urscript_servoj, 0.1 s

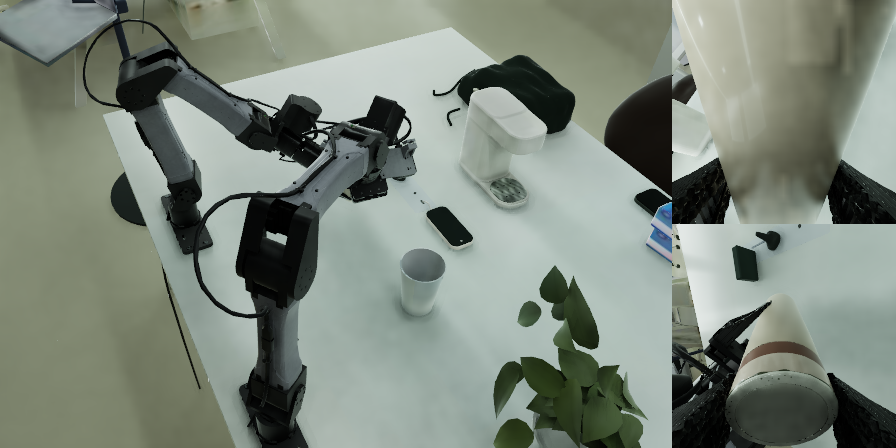R joints 37 96 90 -48 -19 53, 313 28 218, 24 59 -77, -9 -78 -62, 63. L joints -16 79 33 15 26 51, 343 104 126, 63 -64 -45, -76 -37 -53, 64. Camera -125 -767 999, 31 63 -71, 90 -43 0
servoj([0.6422, 1.6819, 1.5759, -0.8430, -0.3342, 0.9226]) # right
rq_move(83) # right
servoj([-0.2749, 1.3712, 0.5808, 0.2702, 0.4490, 0.8863]) # left
rq_move(82) # left

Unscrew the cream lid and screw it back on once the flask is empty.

servoj([0.6465, 1.6820, 1.5847, -0.8617, -0.3242, 0.2778]) # right
rq_move(192) # right
servoj([-0.2753, 1.3719, 0.5801, 0.2601, 0.4636, 0.8816]) # left
rq_move(194) # left
